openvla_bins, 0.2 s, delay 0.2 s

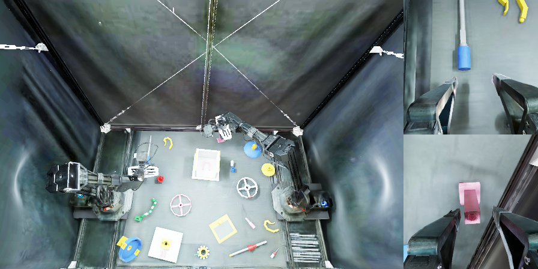R 117 3 1330, -6 43 90, -32 -86 40, 40. L -295 165 1226, 0 -26 97, 100 1 1, 45. Camera 1236, 3 -46 -89

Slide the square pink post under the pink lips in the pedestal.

128 128 128 128 128 128 108 128 128 128 128 128 128 186
